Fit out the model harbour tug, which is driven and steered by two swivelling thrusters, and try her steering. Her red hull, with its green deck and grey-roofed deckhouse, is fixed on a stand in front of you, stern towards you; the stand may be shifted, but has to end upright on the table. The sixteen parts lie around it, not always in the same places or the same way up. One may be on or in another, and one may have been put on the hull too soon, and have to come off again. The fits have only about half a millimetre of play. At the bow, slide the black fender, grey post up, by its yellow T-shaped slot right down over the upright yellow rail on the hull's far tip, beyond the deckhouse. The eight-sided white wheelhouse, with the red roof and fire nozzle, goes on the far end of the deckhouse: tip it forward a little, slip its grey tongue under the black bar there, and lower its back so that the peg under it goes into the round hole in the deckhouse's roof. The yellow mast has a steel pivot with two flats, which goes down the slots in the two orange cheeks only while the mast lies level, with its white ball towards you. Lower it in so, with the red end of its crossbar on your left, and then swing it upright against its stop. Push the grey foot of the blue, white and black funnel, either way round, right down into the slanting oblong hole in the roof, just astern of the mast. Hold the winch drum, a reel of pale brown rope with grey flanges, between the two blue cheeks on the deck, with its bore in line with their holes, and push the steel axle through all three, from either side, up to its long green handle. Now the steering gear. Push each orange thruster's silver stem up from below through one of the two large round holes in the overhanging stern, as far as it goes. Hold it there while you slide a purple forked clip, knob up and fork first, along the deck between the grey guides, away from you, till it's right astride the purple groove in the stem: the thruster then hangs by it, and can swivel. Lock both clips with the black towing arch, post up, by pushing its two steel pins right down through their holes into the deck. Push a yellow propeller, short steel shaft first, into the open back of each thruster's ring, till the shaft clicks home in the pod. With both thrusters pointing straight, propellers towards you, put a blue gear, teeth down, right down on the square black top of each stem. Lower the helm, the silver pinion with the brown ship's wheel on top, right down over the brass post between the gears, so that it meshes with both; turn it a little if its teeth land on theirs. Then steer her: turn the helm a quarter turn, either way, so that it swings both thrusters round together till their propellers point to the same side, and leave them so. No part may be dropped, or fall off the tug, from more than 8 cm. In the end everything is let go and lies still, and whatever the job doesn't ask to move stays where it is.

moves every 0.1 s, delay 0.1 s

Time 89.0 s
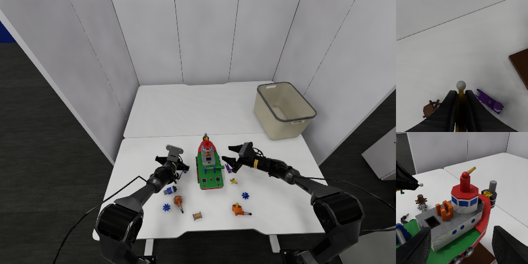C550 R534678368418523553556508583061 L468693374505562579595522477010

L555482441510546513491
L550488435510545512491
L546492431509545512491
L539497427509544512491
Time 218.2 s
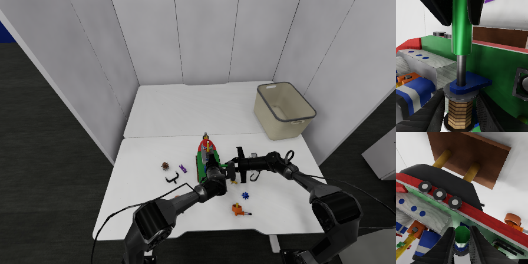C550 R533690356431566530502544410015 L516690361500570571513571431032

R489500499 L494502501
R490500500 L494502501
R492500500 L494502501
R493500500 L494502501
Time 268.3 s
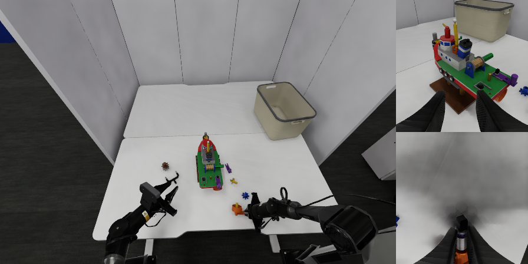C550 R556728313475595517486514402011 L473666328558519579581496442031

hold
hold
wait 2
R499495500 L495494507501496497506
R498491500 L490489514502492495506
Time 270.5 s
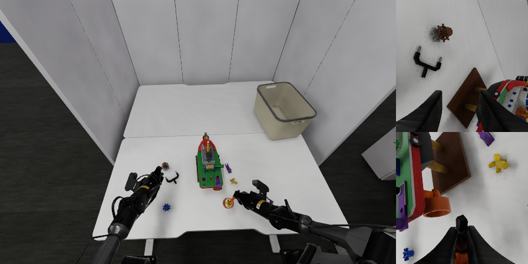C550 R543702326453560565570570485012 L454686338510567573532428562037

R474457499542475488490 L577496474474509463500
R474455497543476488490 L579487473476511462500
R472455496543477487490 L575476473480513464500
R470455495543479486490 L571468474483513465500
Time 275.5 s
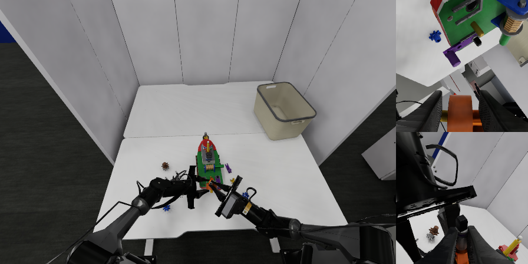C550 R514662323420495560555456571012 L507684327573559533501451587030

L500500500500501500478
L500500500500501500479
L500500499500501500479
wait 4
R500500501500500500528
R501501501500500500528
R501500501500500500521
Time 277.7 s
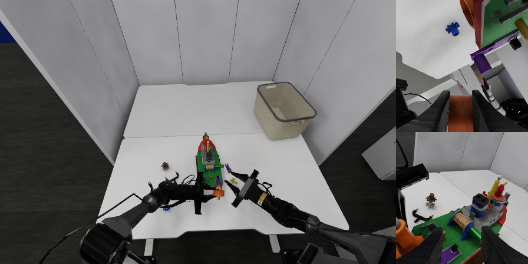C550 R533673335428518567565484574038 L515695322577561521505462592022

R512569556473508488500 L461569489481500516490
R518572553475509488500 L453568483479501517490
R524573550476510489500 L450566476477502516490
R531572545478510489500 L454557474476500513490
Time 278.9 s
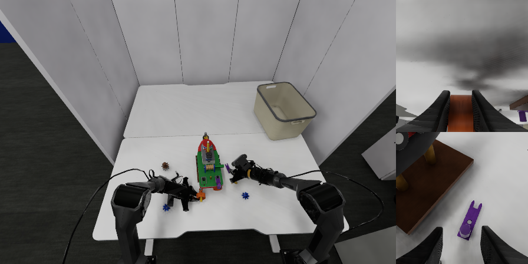C550 R546715367451565558579506561038 L495729330563578500489508599022

R507507501 L511499509498499498490
R506506501 L507500501
R504503501 L505500497
R502502500 L504500496
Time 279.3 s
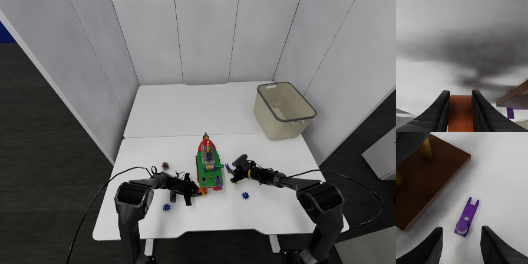C550 R548717368452566558580505560038 L498729334564577502487509599022

L504500496
L504500496
L504499496
L503499497
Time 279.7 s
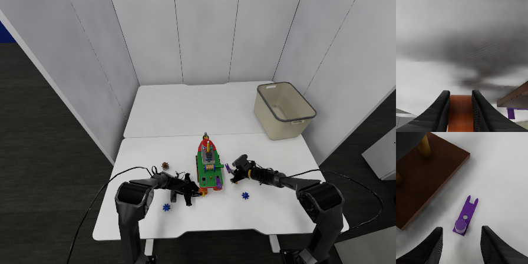C550 R548717368453567558580505560038 L498729334564577501487509599022

L502499498
hold
hold
hold
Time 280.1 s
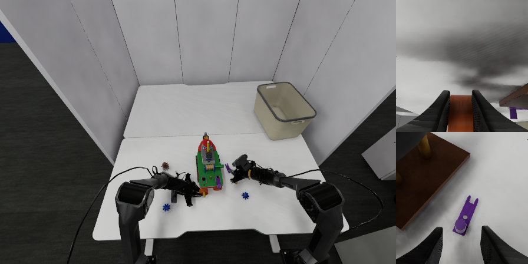C550 R548717368453567558580505560038 L499729334564577500487510599022

hold
R497504501
R494509503501499501500
R492514505
R491514507
R490512507502500502500
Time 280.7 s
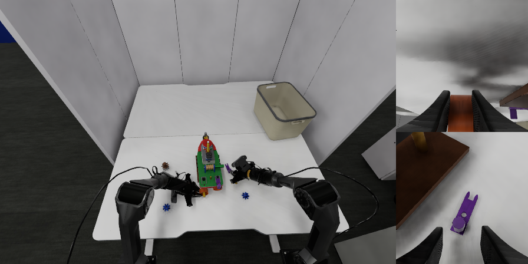C550 R548721368454567557580505560038 L499729334564577500487511599022

R490506505502499502500
R490504504502499502500
R490503504502499502500
R490503504502498502500
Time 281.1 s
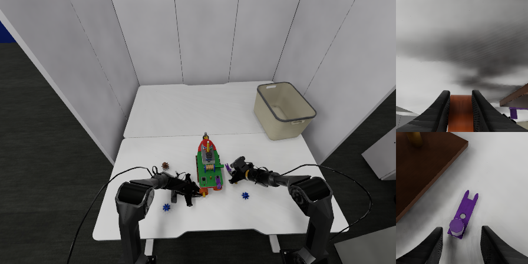C550 R547725370454567558581504559038 L499729334564577500487511599022

R491504504502499502500
R492501503502499502500
R492501503
R491501503502499502500
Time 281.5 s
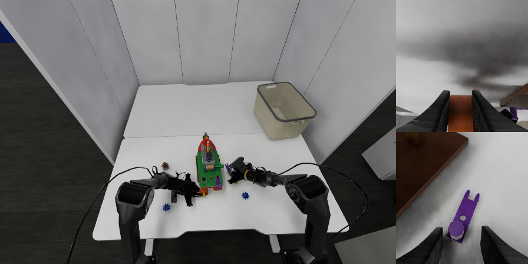C550 R546727371454567558581504559038 L499729334564577500487511599022

R491500502501498502500
R492498501
R493496501
R494496500
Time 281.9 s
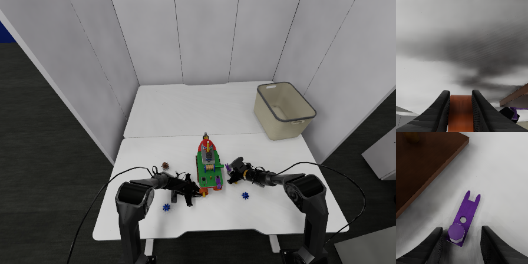C550 R546729372454567558581504559038 L499729334564577500487511599022

R494497500
R495497500
R496498500
R498499500
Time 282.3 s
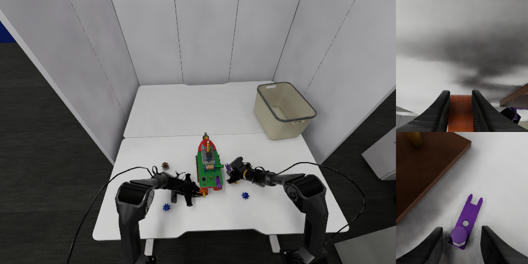C550 R545728372452566558580505560038 L499729334564577500487511599022

hold
hold
hold
R500500500500500500462
R500500500500500500462
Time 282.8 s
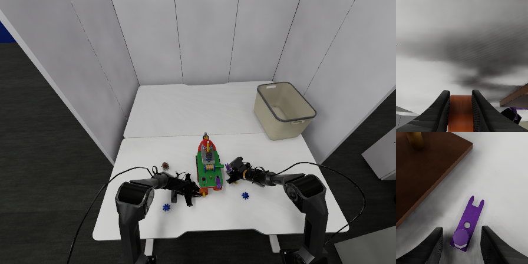C550 R544728372452565558580505560031 L499729334564577500487511599022

R500500500500500500476
R500500500500500500486
R500500500500500500486
R500500500500500500486
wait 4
R500494500
R500488500
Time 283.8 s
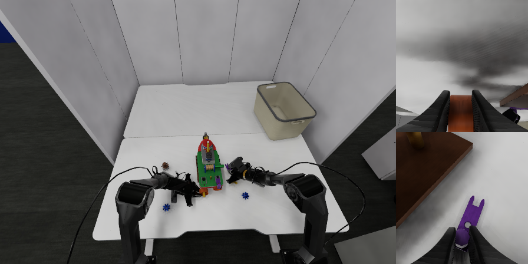C550 R544728372452565558580505560014 L499729334564577500487511599022

R501473501502501500490
R502459503503502499490
R504442507508505499490
R506431510511507499490
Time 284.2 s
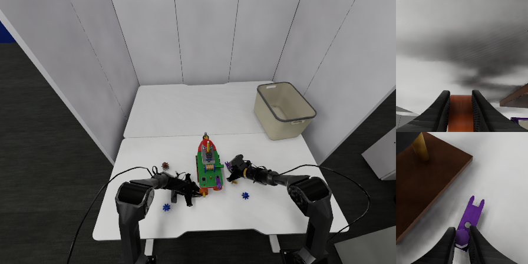C550 R544720372452564560580505560014 L499729334564577500487511599022

R509423508514509499490
R511418505515511500490
R511418495513510502490
R511419486511510503490
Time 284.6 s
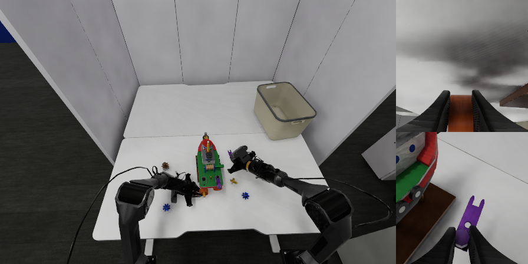C550 R545699374456556571584497554014 L499729334564577500487511599022

R508424475508507505490
R506427467506505506490
R502432458503501508490
R500437451501497508490
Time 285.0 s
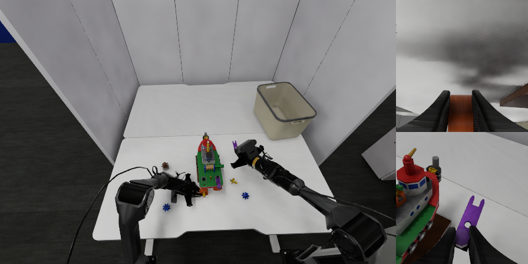C550 R546670367459543580588497547014 L499729334564577500487511599022

R495443444500492509490
R491446440500489510490
R480456441502484510490
R470465444504481510490
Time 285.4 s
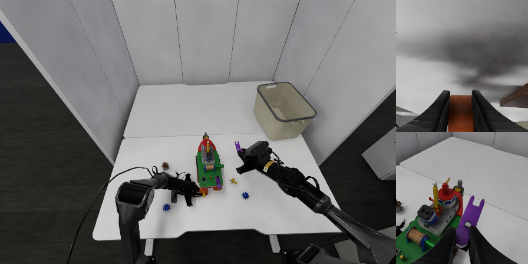C550 R544651350448537577584506554014 L499729334564577500487511599022

R453484451507480509490
R442501456508480508490
R440518459511484505490
R442527460512488502490
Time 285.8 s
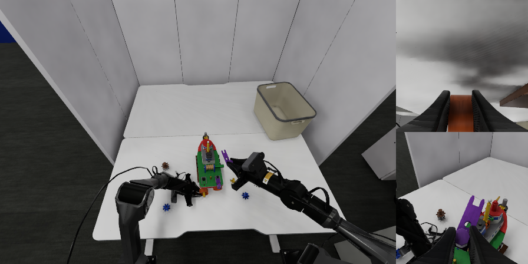C550 R531645336430527566570509570014 L499729334564577500487511599022

R455543460513495496490
R469554461514501489490
R493566466515507479490
R510571470516510472490
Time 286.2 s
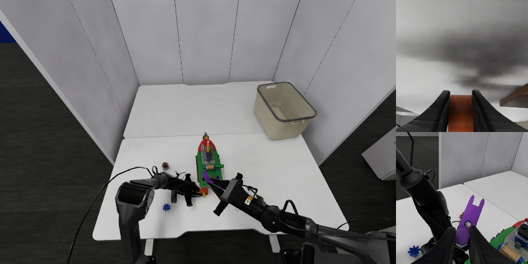C550 R513659319423519561561495579014 L499729334564577500487511599022

R527568475517510467490
R538564479518510463490
R538548486515508469490
R533534491512507475490
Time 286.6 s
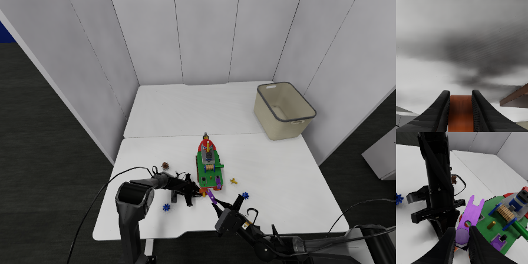C550 R519679309437530572559459569014 L499729334564577500487511599022

R521518496506504486490
R512510500503503492490
R506506500501501496490
R504505500
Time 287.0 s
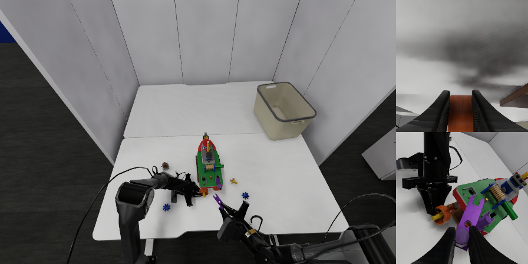C550 R525684308445533577555445563014 L499729334564577500487511599022

R503505500
R503505500
R503504500
R502503500
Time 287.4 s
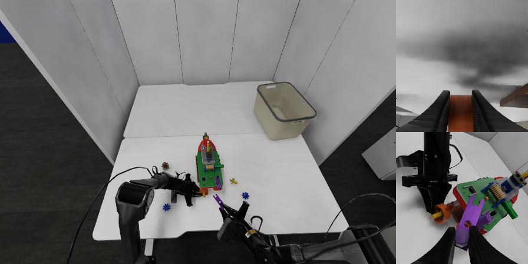C550 R525684308446533577555445563014 L499729334564577500487511599022

R502502500
R501500500
hold
hold
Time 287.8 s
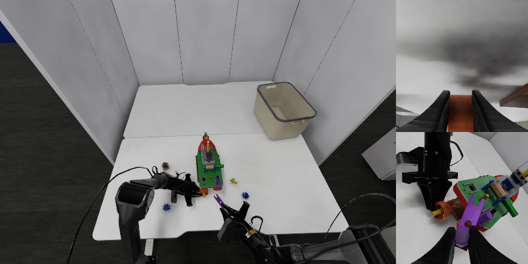C550 R526685308446534577554444563014 L499729334564577500487511599022

hold
L500498500
L499495501501500500490
L499494501
L499493502
L500494502502500499490
L500494502
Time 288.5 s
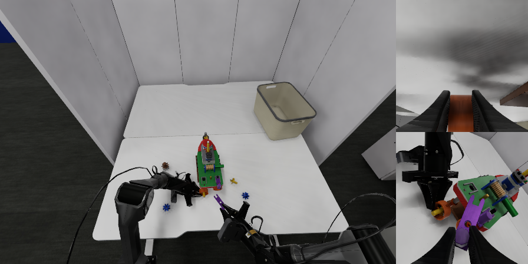C550 R526685308446534577554444563014 L499728333564577500487511599022

L499494502
L499493502
L499493502502499499490
L499494502
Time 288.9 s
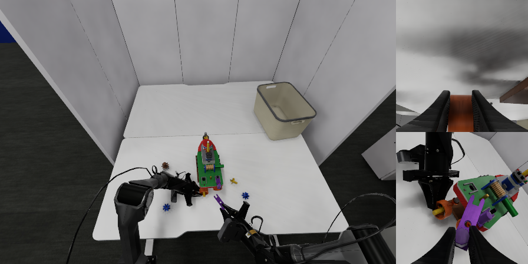C550 R526685308446534577554444563014 L499727334564577500488510599022

L499493502503499500490
L499493502
L499493502
L499494502
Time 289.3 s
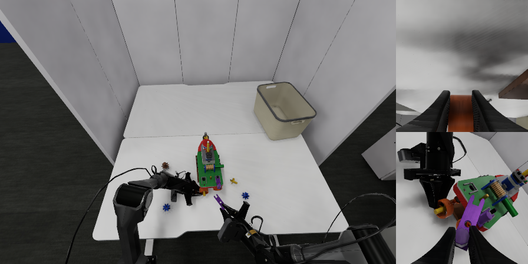C550 R526685308446534577554444563014 L499726334565576502488508599022

L499495502502499500490
L499495502
L499494502502499499490
L499492502
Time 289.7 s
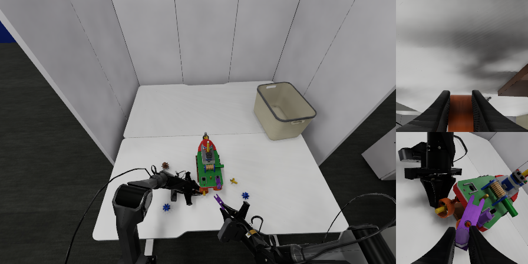C550 R526685308446534577554444563014 L499725334565576502488507599022

L499490502503499499490
L500488502503499498490
L500489502502499498490
L500488502
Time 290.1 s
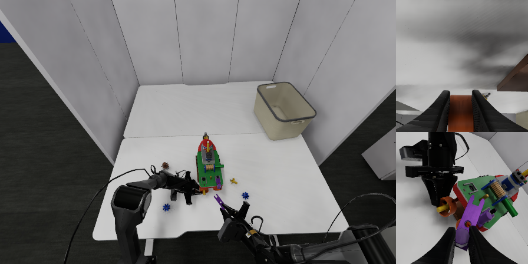C550 R526685308446534577554444563014 L499723335565576503488506599022

L499488501
L499488501
L499489501
L499491501
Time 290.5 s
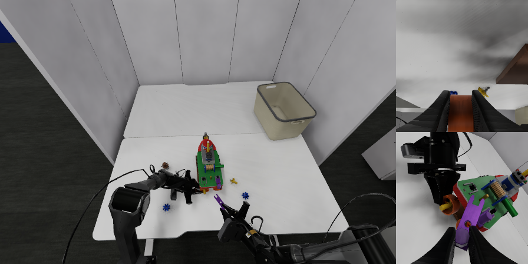C550 R526685308446534577554444563014 L500721335566575504488505599022

L499493501
L499494502
L499495502
L499495502
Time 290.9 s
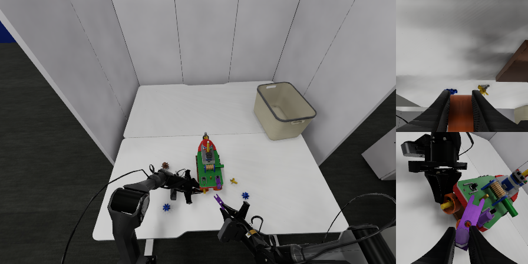C550 R526685308446534577554444563014 L500719334566575504488506599022

L499496502
L499496502
L499497502
L499498501
